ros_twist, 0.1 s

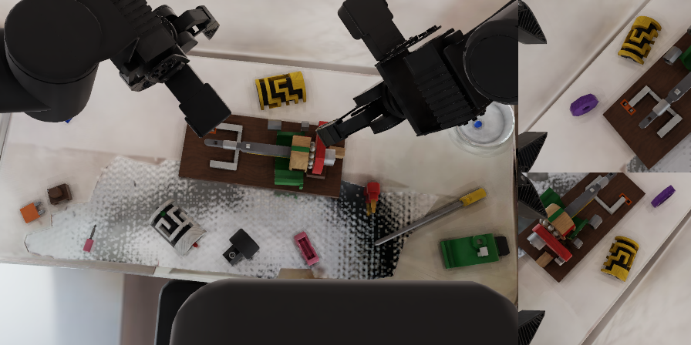R 388 -78 127, 12 25 -96, 64 -76 -12, 101. L 447 182 149, 32 -1 -95, -65 73 -22, 98. Camera 135 36 855, 21 2 -98, 9 -100 0

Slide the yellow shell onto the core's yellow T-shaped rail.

right_twist: {linear: {x: 0.025, y: 0.084, z: -0.010}, angular: {x: 0.00, y: -0.18, z: -0.35}}
right_gripper: {position: 0.100}
left_twist: {linear: {x: 0.001, y: 0.097, z: 0.079}, angular: {x: -0.15, y: -0.07, z: 0.27}}
left_gripper: {position: 0.097}
